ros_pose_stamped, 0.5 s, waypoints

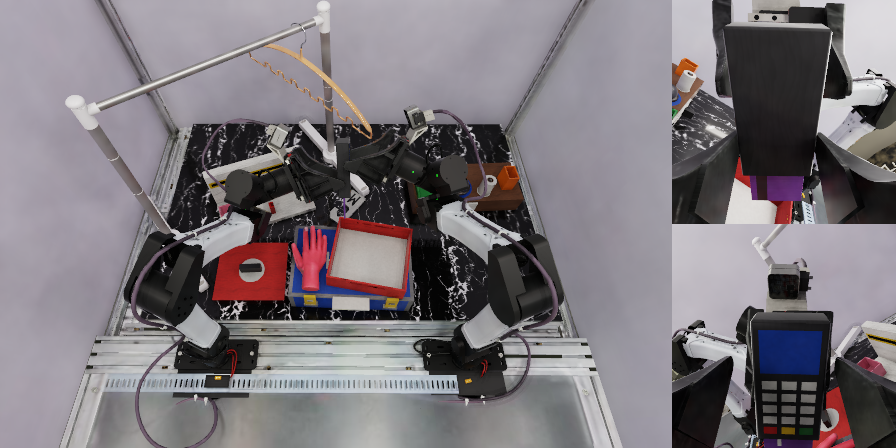R 324 -20 366, 25 91 34, 81 -1 -58, 84. L 302 10 328, 20 -93 32, -80 3 60, 58. Camera -171 12 947, 50 0 -86, 0 -100 0
right_pose: {position: {x: 0.3235, y: -0.0200, z: 0.3656}, orientation: {x: -0.546, y: -0.177, z: -0.454, w: 0.681}}
right_gripper: {position: 0.0844}
left_pose: {position: {x: 0.3019, y: 0.0096, z: 0.3278}, orientation: {x: 0.553, y: -0.191, z: 0.423, w: 0.692}}
left_gripper: {position: 0.0585}

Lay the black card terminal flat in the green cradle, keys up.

right_pose: {position: {x: 0.3293, y: -0.0153, z: 0.3652}, orientation: {x: -0.552, y: -0.163, z: -0.462, w: 0.675}}
right_gripper: {position: 0.0849}
left_pose: {position: {x: 0.3016, y: 0.0094, z: 0.3275}, orientation: {x: 0.550, y: -0.196, z: 0.422, w: 0.693}}
left_gripper: {position: 0.0453}
